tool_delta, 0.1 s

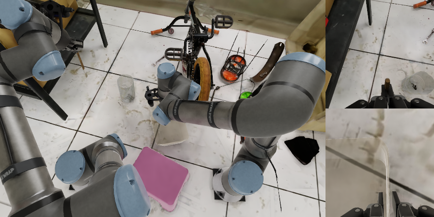R 34 943 477, 3 99 -12, -20 13 97, 16. L -327 569 556, 4 87 49, 100 -1 -6, 5. Camera 978, 2 88 47, 100 -2 0

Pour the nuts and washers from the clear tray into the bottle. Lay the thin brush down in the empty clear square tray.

R500500493501500500506 L500500500500500500495
